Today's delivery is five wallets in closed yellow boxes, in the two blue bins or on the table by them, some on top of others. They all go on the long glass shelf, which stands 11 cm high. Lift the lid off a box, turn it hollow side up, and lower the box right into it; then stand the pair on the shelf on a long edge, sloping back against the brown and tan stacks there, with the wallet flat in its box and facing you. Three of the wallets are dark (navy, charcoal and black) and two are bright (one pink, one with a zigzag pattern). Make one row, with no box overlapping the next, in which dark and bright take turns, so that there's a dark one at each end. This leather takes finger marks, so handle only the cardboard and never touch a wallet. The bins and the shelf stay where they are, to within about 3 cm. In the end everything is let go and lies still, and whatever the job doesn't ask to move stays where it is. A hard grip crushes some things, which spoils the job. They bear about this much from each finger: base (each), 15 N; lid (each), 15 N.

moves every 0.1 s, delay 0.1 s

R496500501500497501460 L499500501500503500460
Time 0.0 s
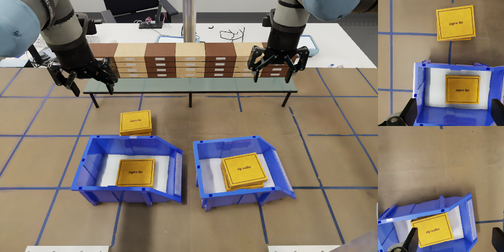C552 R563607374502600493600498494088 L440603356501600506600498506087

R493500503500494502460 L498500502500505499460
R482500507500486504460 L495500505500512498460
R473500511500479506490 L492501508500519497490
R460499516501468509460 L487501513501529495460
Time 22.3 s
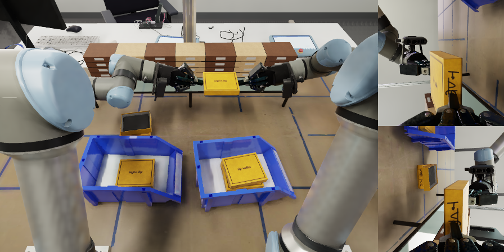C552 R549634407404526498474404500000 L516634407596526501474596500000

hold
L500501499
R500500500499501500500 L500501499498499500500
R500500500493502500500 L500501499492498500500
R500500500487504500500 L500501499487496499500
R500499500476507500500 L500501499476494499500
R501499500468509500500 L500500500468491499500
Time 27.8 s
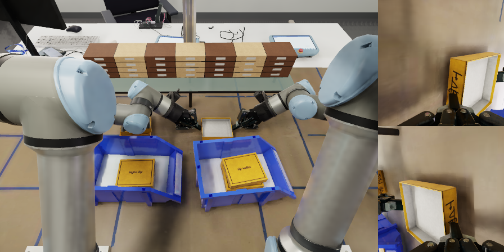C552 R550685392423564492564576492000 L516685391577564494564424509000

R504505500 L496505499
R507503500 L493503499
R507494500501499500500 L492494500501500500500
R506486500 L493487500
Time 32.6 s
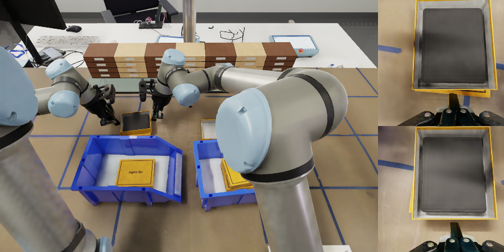C552 R464679398467594494483500598000 L428679392534594506517500401000

R496500499 L505501500
R498500500 L503501500
L502501500
hold
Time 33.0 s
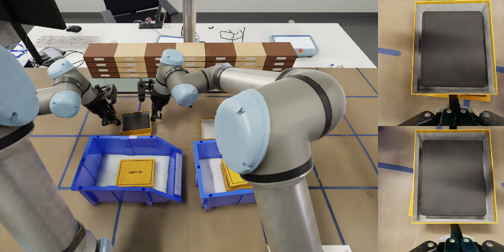C552 R463679398467594494483500599000 L429679392534594506517500401000

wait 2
R499497499 L501497499
R499494499 L501494499
R501488499 L502487499
R502481499 L504481499
R512477498 L513478499
R521476498 L523477498
R538481496 L539482496
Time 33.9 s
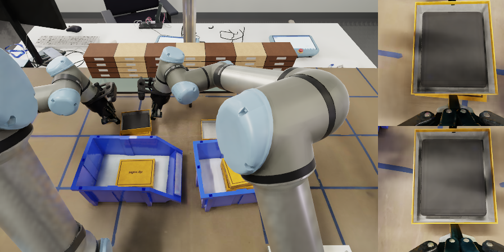C552 R465675398467594494483500599000 L431675392534594505517500401000

R551487493500501501500 L553487495
R568492491499502501500 L569491493499502501500
R580495489498503502500 L582495492498503501500
R593497487497504502500 L594497491497504501500
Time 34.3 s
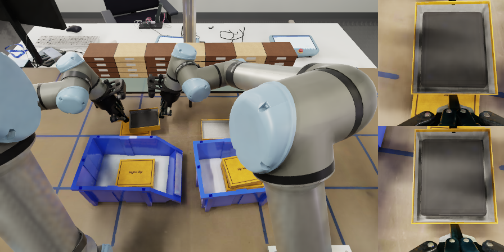C552 R478673397467594494484501599000 L444672391534594505516499401000

R601498485496505502500 L603497492496505502500
R608499484495506502500 L610498491495506502500
R612499483494506502500 L614498491494507502500
R612500482494507503500 L614498491494507502500
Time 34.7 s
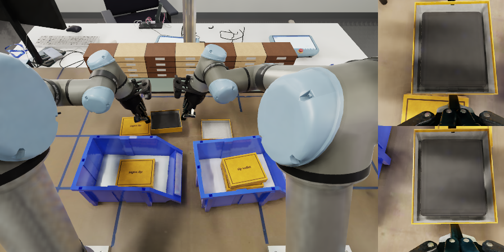C552 R503673394465593492488504599000 L468671389532595500512496401000

R611500482493507503500 L612498492494508502500
R604501483494507503500 L605499493494507503500
R597502483494507503500 L599500493494507503500
R584504485495507503500 L585502494494506503500
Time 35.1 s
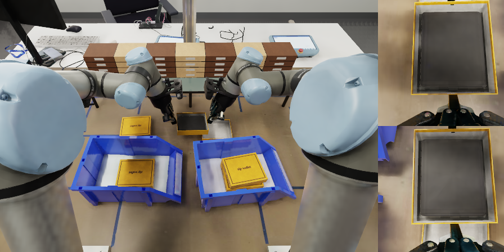C552 R529673390463592489494509599000 L495671387530595493506491401000

R573505487495506503500 L574503495495506502500
R555505490496505503500 L557503496496505502500
R541504493497503502500 L542503497497504501500
R526502495 L527502498
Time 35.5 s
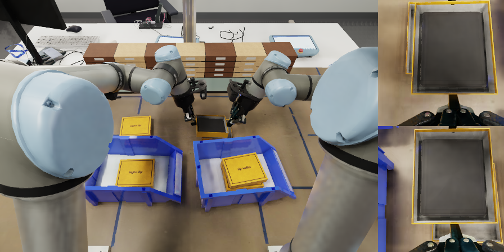C552 R546674387460591487498513599000 L511672386528595488501487401000

R515501497 L516502498
R507500498 L509501499
R503499499 L505501499
L503500499
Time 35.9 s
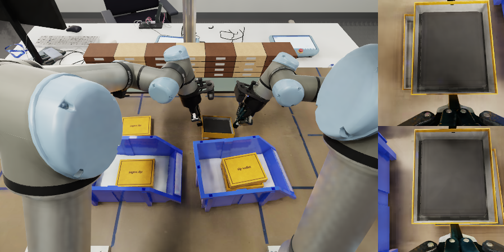C552 R550675386460591487499514599000 L515672386528595487500486401000

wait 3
R500499501 L501500501
R500499503 L501500503
R500501508 L501503507500499499500
R500503512500499499500 L501505511
R500506514 L501508513
